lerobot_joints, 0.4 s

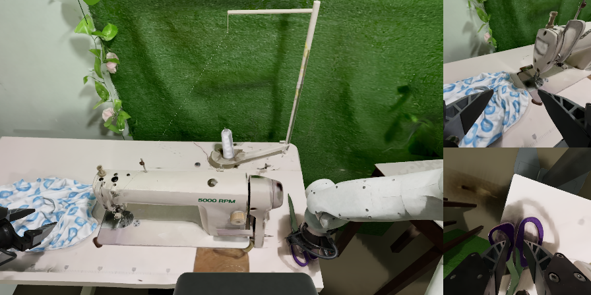R joints -162 52 120 -102 -40 -32 25, 365 -211 18, -1 0 -100, -30 95 0, 23. L joints 104 -49 -139 -85 -2 23 -79, 358 517 164, 73 -37 -58, -46 -89 -1, 80. Camera -7 13 861, 67 3 -74, 3 -100 -1
{"right_j1.pos": -161.8, "right_j2.pos": 51.6, "right_j3.pos": 120.4, "right_j4.pos": -101.8, "right_j5.pos": -40.4, "right_j6.pos": -32.2, "right_j7.pos": 24.7, "right_grip.pos": 29, "left_j1.pos": 103.9, "left_j2.pos": -48.9, "left_j3.pos": -139.5, "left_j4.pos": -84.8, "left_j5.pos": -2.2, "left_j6.pos": 23.5, "left_j7.pos": -79.5, "left_grip.pos": 100}

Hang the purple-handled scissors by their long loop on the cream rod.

{"right_j1.pos": -147.2, "right_j2.pos": 46.5, "right_j3.pos": 119.7, "right_j4.pos": -115.0, "right_j5.pos": -24.1, "right_j6.pos": -30.8, "right_j7.pos": 37.7, "right_grip.pos": 0, "left_j1.pos": 111.4, "left_j2.pos": -49.3, "left_j3.pos": -142.1, "left_j4.pos": -93.5, "left_j5.pos": -11.1, "left_j6.pos": 30.0, "left_j7.pos": -76.9, "left_grip.pos": 81}
